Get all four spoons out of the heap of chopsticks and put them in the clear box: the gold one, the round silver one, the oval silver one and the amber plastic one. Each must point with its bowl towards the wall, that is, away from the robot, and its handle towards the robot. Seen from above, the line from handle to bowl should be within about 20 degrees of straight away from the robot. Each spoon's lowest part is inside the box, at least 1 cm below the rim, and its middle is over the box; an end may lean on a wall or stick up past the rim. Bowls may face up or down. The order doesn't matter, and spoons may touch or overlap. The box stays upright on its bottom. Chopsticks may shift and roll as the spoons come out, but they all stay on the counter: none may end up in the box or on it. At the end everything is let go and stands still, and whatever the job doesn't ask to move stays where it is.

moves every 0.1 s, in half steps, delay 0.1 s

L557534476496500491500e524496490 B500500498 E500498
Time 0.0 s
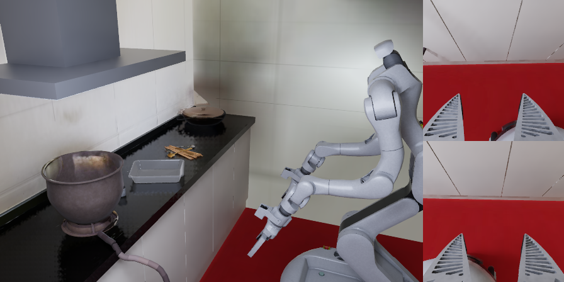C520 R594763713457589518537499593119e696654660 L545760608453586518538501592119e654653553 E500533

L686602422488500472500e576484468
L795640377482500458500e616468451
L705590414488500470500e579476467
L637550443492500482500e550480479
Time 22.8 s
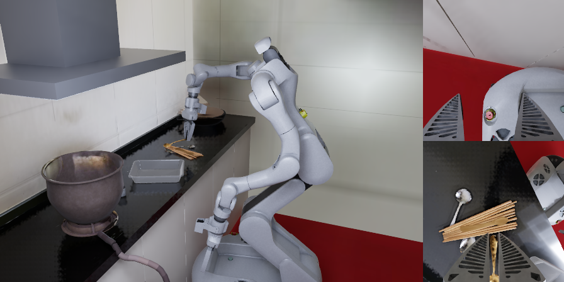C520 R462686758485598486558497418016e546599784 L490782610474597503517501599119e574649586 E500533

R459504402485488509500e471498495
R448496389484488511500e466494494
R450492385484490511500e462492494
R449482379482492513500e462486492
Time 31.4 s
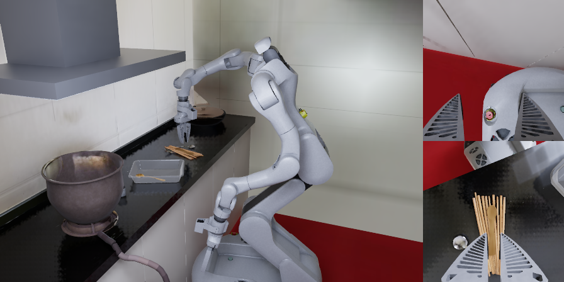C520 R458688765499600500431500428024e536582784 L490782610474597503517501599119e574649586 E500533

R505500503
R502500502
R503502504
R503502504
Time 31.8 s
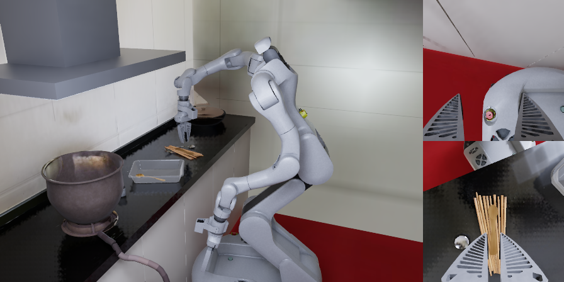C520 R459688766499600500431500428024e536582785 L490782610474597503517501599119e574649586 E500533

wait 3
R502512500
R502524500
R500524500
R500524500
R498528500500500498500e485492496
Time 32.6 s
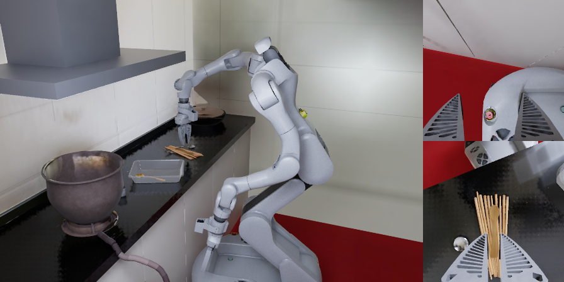C520 R459692766499600500431500427024e535582784 L490782610474597503517501599119e574649586 E500533

R500526500e483488497
R485514496
R489520496
R496522499
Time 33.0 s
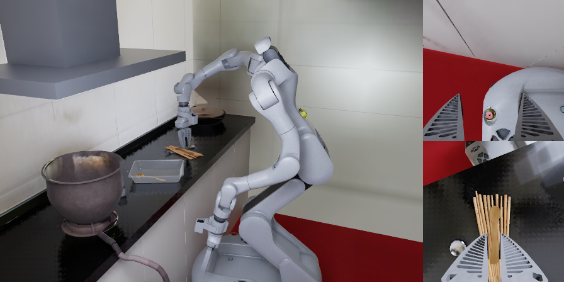C520 R459698765500600500432500427024e533582784 L490782610474597503517501599119e574649586 E500533

R500522500
R498524500
R500524502
R500522502
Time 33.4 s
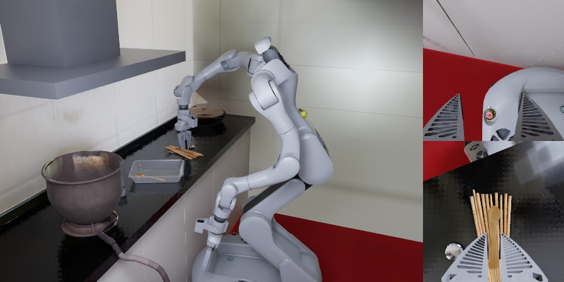C520 R459702765501600500432501427024e532583783 L490782610474597503517501599119e574649586 E500533

R498516500
R498512500
R498508500
R498504502
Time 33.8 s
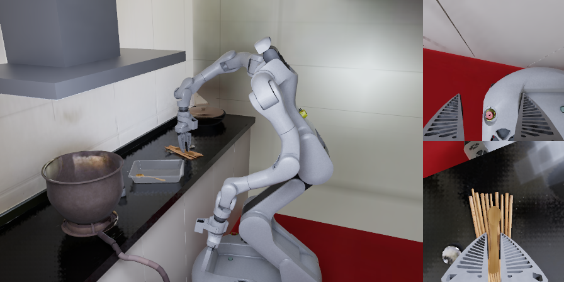C520 R459704765501600500432501427024e531584783 L490782610474597503517501599119e574649586 E500533

R498502502500500500476
R498502500500500500476
R500502498500500500489
R500502498500500500489
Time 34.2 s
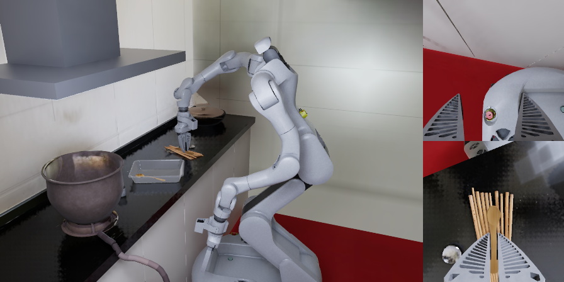C520 R459704766501600500432501427013e531584783 L490782610474597503517501599119e574649586 E500533

R500502500500500500489
R500488500
R500474500
R493442483
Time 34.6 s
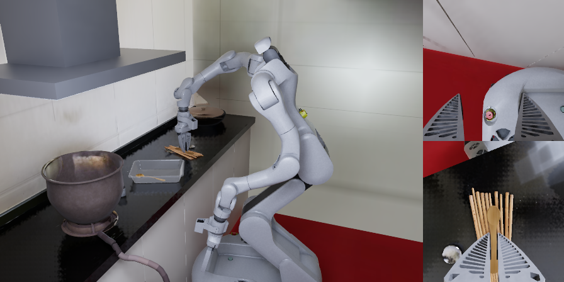C520 R459702766501600501432501427013e531583783 L490782610474597503517501599119e574649586 E500533

R484418464
R472404458
R471402460e489450498
R480440477e492462499
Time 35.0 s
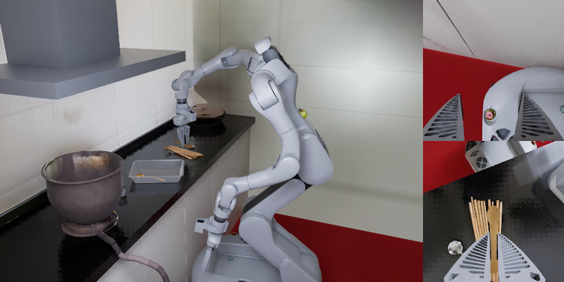C520 R457687758502600500432501427013e531578783 L490782610474597503517501599119e574649586 E500533

R483470495
R496492501
hold
hold
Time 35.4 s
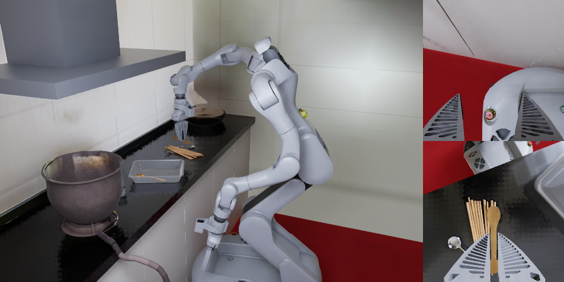C520 R455683757501600500432501427013e530575783 L490782610474597503517501599119e574649586 E500533

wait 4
R497500494498502502490e502500500
R488498478494508503490e500500500
R472494456487516506490e493498497
R457490436481524507490e489498496
R449486426479530508490e487496494
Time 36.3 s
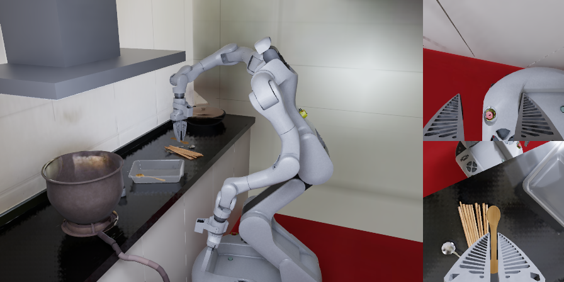C520 R451682749498600492424493435013e529574783 L490782610474597503517501599119e574649586 E500533

R440482423479536508490e485496495
R434480422477542508490e483496493
R435482428477548506490e483494493
R439484440480550503490e482494491
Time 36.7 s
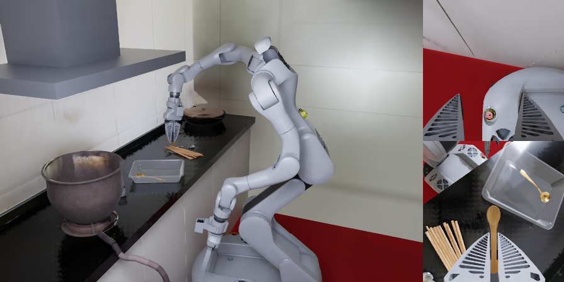C520 R439678733489597477409481464013e526573781 L490782610474597503517501599119e574649586 E500533

R443488453484552501490e480494491
R453494465486552498490e480494489
R472504480491552493490e480494489
R489512494496550489490e480494489
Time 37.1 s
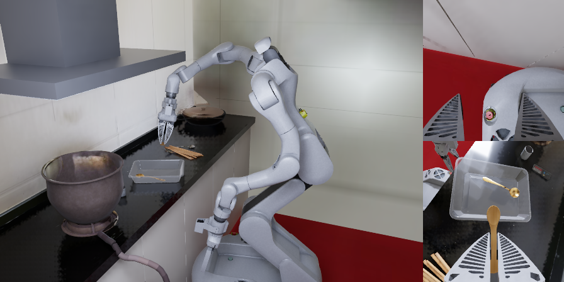C520 R431678726482594473402482504013e522572779 L490782610474597503517501599119e574649586 E500533

R502516502500546486490e480496489
R520522509502542486490e482496489
R535524514505538483490e484496491
R544524519509532482490e484496491
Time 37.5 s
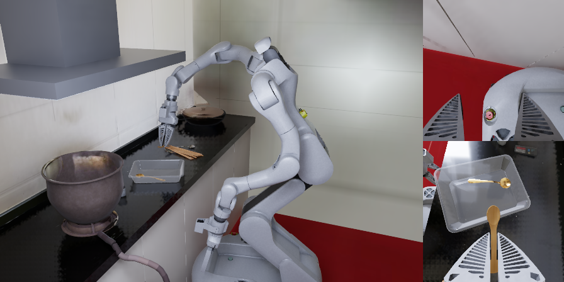C520 R436682727486597479407494535013e519571777 L490782610474597503517501599119e574649586 E500533

R543518515509526484490e486496490
R542514511508518486490e489498494
R532510509504512489490e493500495
R517504505503508493490e495500497
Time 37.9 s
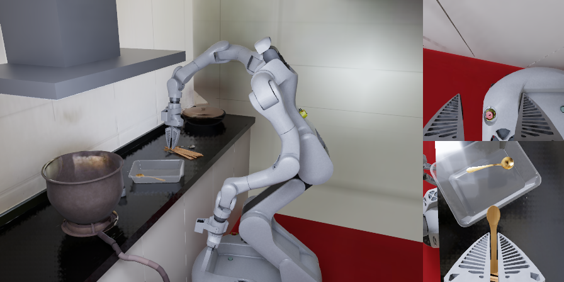C520 R446685729494599485412502548013e516570776 L490782610474597503517501599119e574649586 E500533

Re498500498
R494500501
R494500499
R494498499
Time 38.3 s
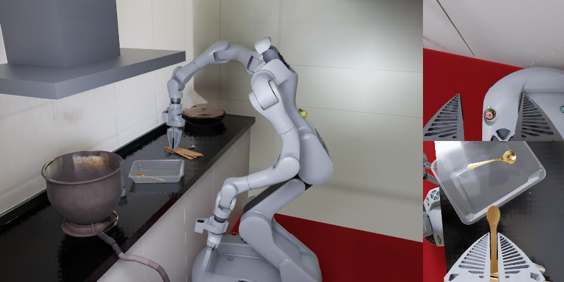C520 R447686730496599486413503550013e516570776 L490782610474597503517501599119e574649586 E500533

R492498499
R492498499
R496500499
hold
hold
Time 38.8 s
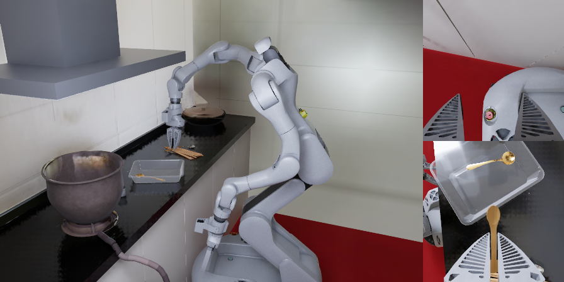C520 R446685730495599486413503550013e516570775 L490782610474597503517501599119e574649586 E500533

R497500496e502500502
R494500489496502503490e500502500
R490502479492506503490e500504500
R484502466490510504490e498506498
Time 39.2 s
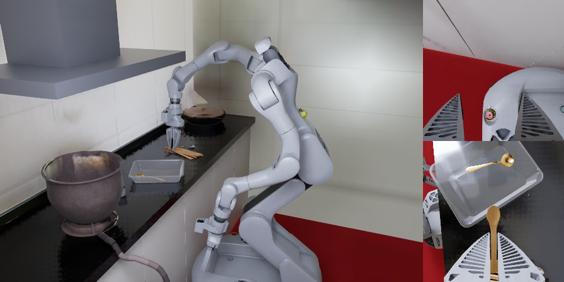C520 R445685727493598484414503552013e515571775 L490782610474597503517501599119e574649586 E500533

R478502457489514504490e495510497
R473502450485516507490e495512497
R468502447483520507490e496512499
R462498446483524505490e493514495
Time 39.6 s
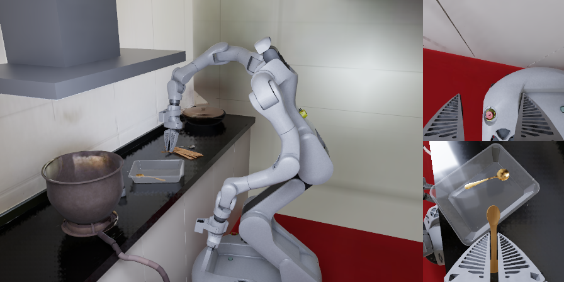C520 R440686717487596475422506562013e515573775 L490782610474597503517501599119e574649586 E500533

R460496446483528505490e491516493
R459496448483530505490e493518495
R458494455484534503490e493518495
R459496460486536500490e491518493
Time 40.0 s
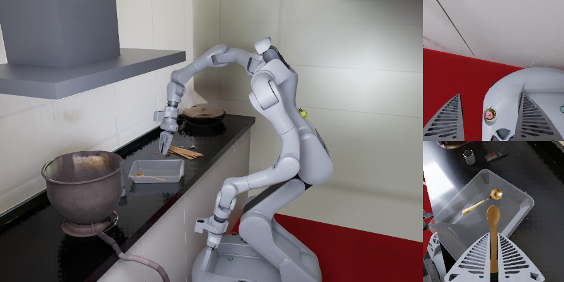C520 R432684706478592467437513577013e513576774 L490782610474597503517501599119e574649586 E500533

R462498468486538498490e493520493
R465498476487540496490e495520495
R471502485488542492490e493520493
R480506491490542488490e493520493
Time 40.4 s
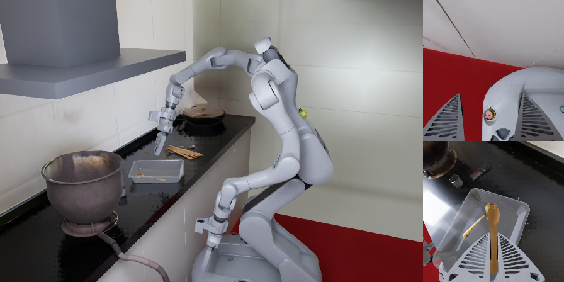C520 R425683700472590466463523590013e512580773 L490782610474597503517501599119e574649586 E500533

R487508498493540485490e495520493
R498512502495538485490e495520495
R509514505495536483490e499520496
R515514504495534481490e497518496
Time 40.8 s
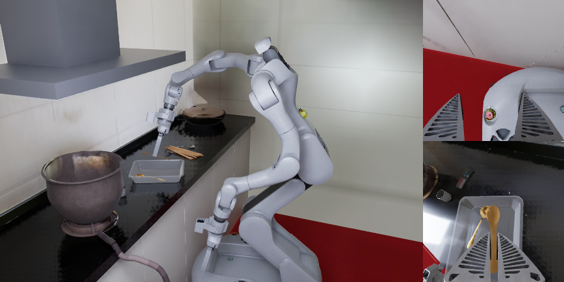C520 R425684700474591469493530595013e511583771 L490782610474597503517501599119e574649586 E500533

R519514507496532478490e497516494
R523512506496528478490e497516494
R525512504499522480490e497514494
R525510502499518482490e497512496
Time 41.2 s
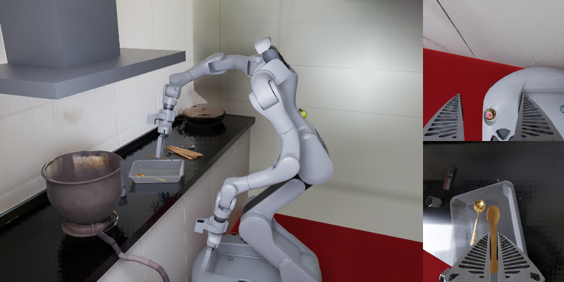C520 R431686700483594471517532593013e510586771 L490782610474597503517501599119e574649586 E500533

R520506501498514486490e500510498
R514506502498510490490e502506500
R509504503501508494490e500504500
Re500502500
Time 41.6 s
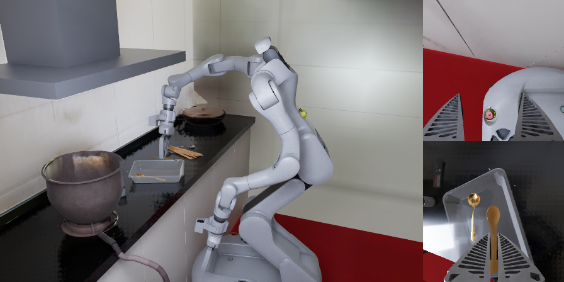C520 R434687700488595471526531591013e510588770 L490782610474597503517501599119e574649586 E500533

hold
hold
hold
hold
R498512498
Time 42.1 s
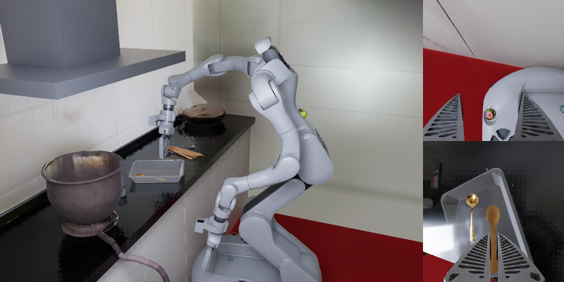C520 R434687700488595472527531591013e510588770 L490782610474597503517501599119e574649586 E500533

R497524496
R496524499
R496526499
R496530499
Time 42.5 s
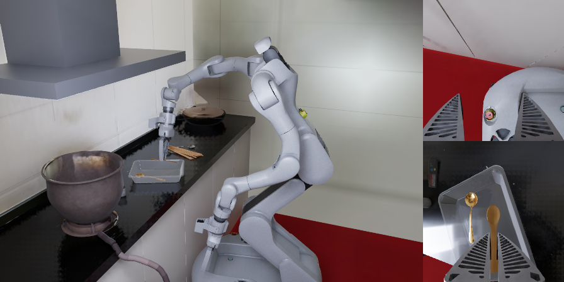C520 R434691699488595471527531591013e509590769 L490782610474597503517501599119e574649586 E500533

R498528498
R498530500
R498534500
R500530502
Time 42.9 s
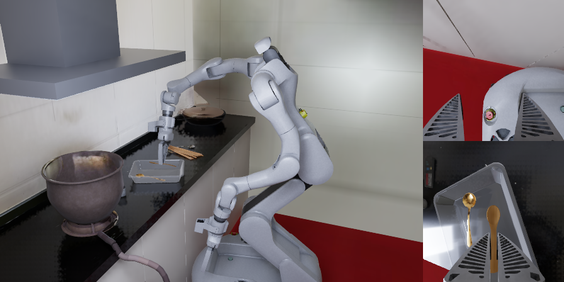C520 R433696698488595471527531591013e508592767 L490782610474597503517501599119e574649586 E500533

R500530502
R498532500500500500490
R500530500
R500522502
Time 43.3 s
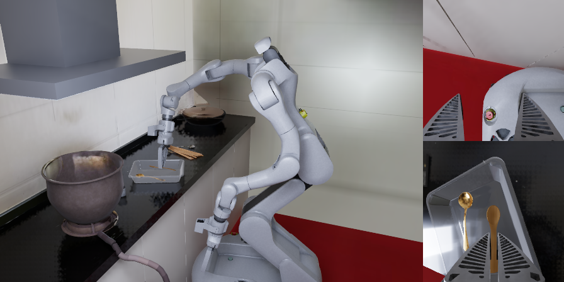C520 R432701698488595471527531591013e508595766 L490782610474597503517501599119e574649586 E500533

R501518504
R501512506500500500514
R503508506500500500510
R503506506500500500508
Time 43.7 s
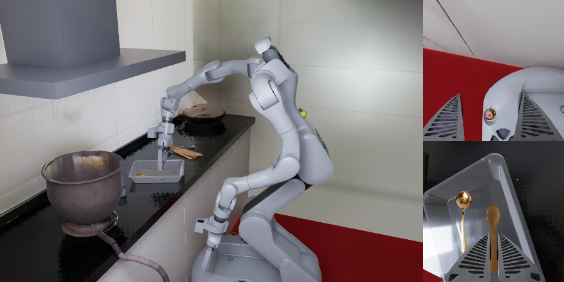C520 R432703698488595471527532591021e508596765 L490782610474597503517501599119e574649586 E500533

R503506506
R503504504
R503504504
R503482504
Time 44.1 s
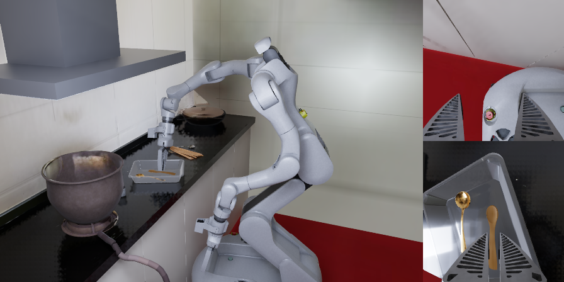C520 R432703698488595471527532591021e508595766 L490782610474597503517501599119e574649586 E500533

R500458502
R504422513
R506396523
R499426516
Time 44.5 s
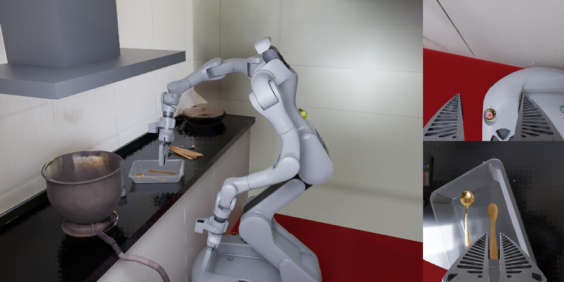C520 R434691700489595471527531591021e509591768 L490782610474597503517501599119e574649586 E500533

R493470507
R498492500
R500494498
R498494498
R498494498
R498496498
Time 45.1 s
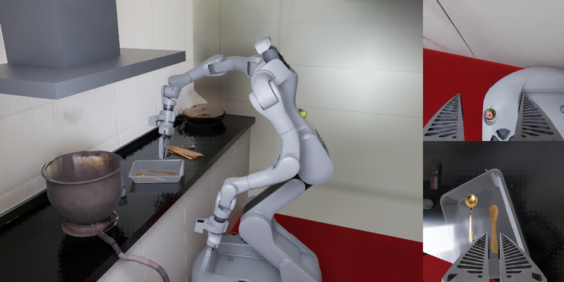C520 R434688701488595471527531591021e510588770 L490782610474597503517501599119e574649586 E500533

hold
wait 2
R497500505500498502500e500498502
R489502518503496506500e503496504
R476508539506494511500e505492507
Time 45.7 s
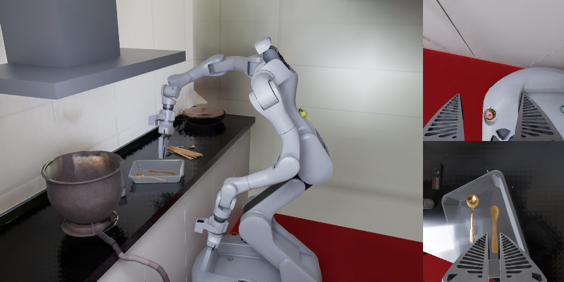C520 R432687702486595471524531592021e511587770 L490782610474597503517501599119e574649586 E500533

R472516560506490513500e510488510
R471516576509486515500e512484512
R477516591511484514500e515482514
R487516604512480512500e517480515
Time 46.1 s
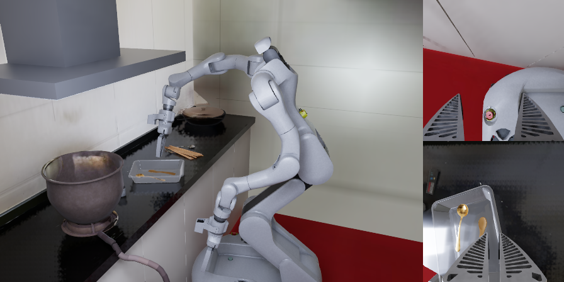C520 R427691717479595476512527596021e513585773 L490782610474597503517501599119e574649586 E500533

R502516619515478507500e517478515
R519516631516480501500e519478515
R534516640515482495500e521478515
R552514645517484491500e523480516
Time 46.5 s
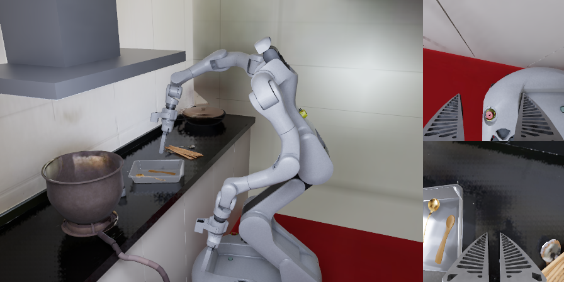C520 R430695743481597484496516599021e516581776 L490782610474597503517501599119e574649586 E500533

R566508645516486487500e523480516
R575504641516490485500e523480516
R577498631513494483500e523482514
R575492615511498484500e520486511
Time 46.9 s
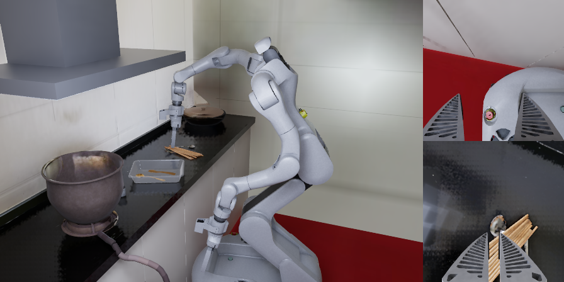C520 R445696772492600494488505599021e520577778 L490782610474597503517501599119e574649586 E500533

R565492596510500486500e516490509
R553492570506500489500e514492508
R533496541503502493500e509496505
R515500518e504498501
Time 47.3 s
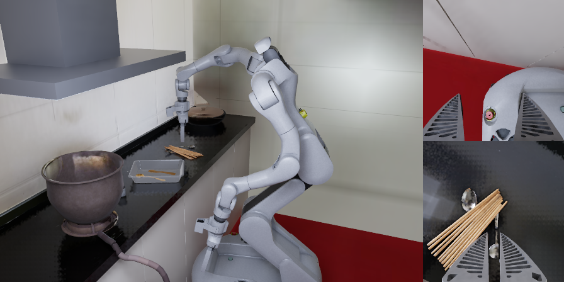C520 R455694787499600499488500599021e523575780 L490782610474597503517501599119e574649586 E500533

R509502507
R507502503
R506502501
R506504501
R508504501
R506502499
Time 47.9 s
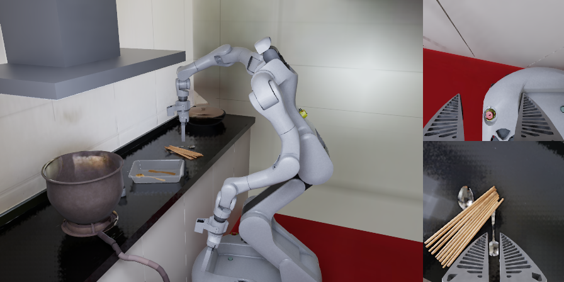C520 R455694788500600500489500599021e523575780 L490782610474597503517501599119e574649586 E500533

R504502499
hold
hold
R500512500
R500524500
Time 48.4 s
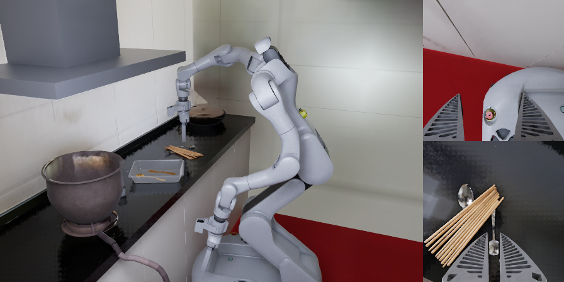C520 R456695788500600500489500599021e523576780 L490782610474597503517501599119e574649586 E500533

R498520500
R498522498502498500500
R496526499
R496520501
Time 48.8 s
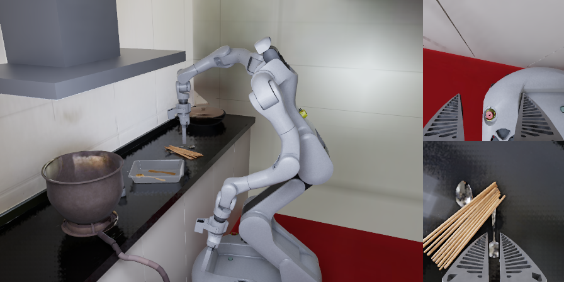C520 R456700788501600500488500599021e522577779 L490782610474597503517501599119e574649586 E500533

R496518501
R494522501e491500495
R494522501e491500495
R486514498
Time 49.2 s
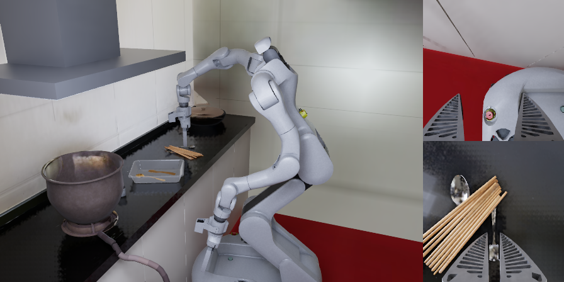C520 R457704788501600501488499599021e521578779 L490782610474597503517501599119e574649586 E500533

R489512496
R495512497
R495506497
R493502497
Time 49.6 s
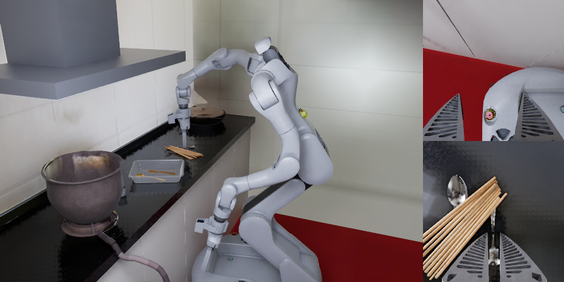C520 R457706788501600501488499599021e521579778 L490782610474597503517501599119e574649586 E500533

R493500497498500502479
R493500497498500502479
R494500499500500500492
R494500499500500500492
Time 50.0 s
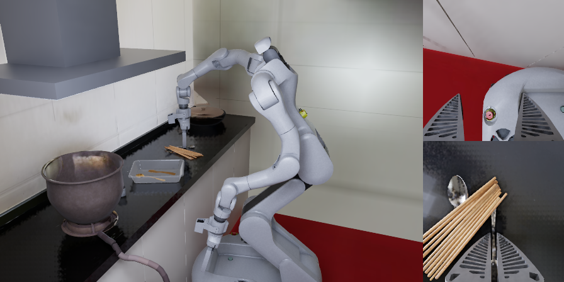C520 R456706788501600500488500599009e521579778 L490782610474597503517501599119e574649586 E500533

R498502498500500500492
R510494498501500494492
R518486501502500487492
R525482504501500484492
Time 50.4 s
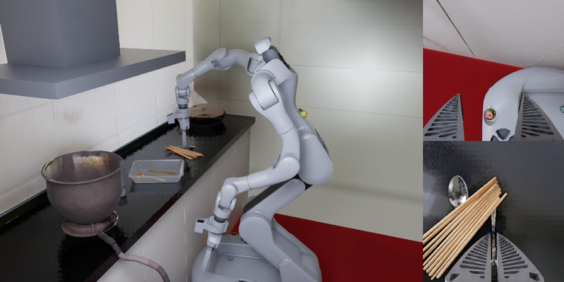C520 R457704787504600500488500599009e518579777 L490782610474597503517501599119e574649586 E500533

R526482508503500483492
R525482506503500483492
R525482506503500483492
R530480507502500489492
